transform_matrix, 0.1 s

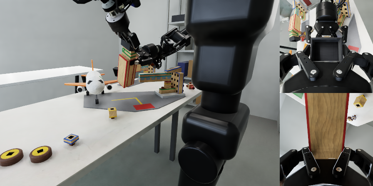R 381 70 234, 21 95 -21, -89 10 -44, 64. L 353 71 291, 24 -72 -65, -90 10 -43, 79. Camera -131 587 296, 62 -73 -29, -77 -64 0
right matrix: 0.399 -0.893 0.210 0.381 -0.282 0.099 0.954 0.070 -0.873 -0.440 -0.212 0.234; gripper: 0.064
left matrix: -0.377 -0.895 0.236 0.353 -0.684 0.097 -0.723 0.071 0.624 -0.435 -0.649 0.291; gripper: 0.079

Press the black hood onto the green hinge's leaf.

right matrix: 0.388 -0.896 0.217 0.383 -0.312 0.094 0.945 0.065 -0.867 -0.435 -0.243 0.226; gripper: 0.025
left matrix: -0.377 -0.895 0.238 0.347 -0.685 0.097 -0.722 0.093 0.623 -0.435 -0.649 0.309; gripper: 0.084
